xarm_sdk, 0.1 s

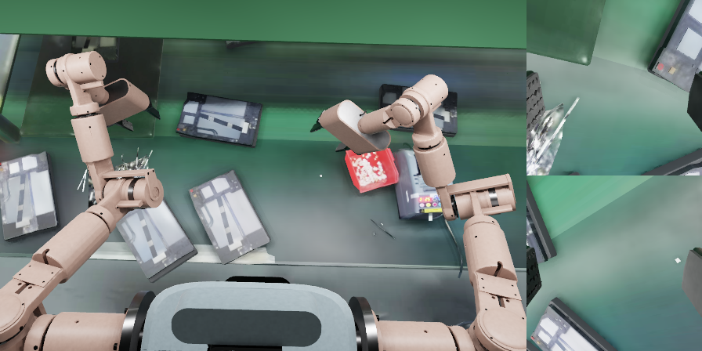R 508 -183 172, 25 31 -92, -44 -81 -39, 82. L 571 337 121, 16 -26 -95, 29 -91 30, 82. Camera 46 -11 1159, 33 0 -94, 3 -100 1
right.set_servo_cartesian([508.4, -182.8, 172.3, -156.9, -4.0, -30.3])
right.set_gripper_position(848)
left.set_servo_cartesian([570.7, 336.9, 121.0, 162.5, -3.7, 19.1])
left.set_gripper_position(847)

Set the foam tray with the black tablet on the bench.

right.set_servo_cartesian([536.8, -130.5, 160.9, -150.7, -2.7, -36.6])
left.set_servo_cartesian([601.6, 312.8, 119.7, 158.2, -3.2, 22.8])
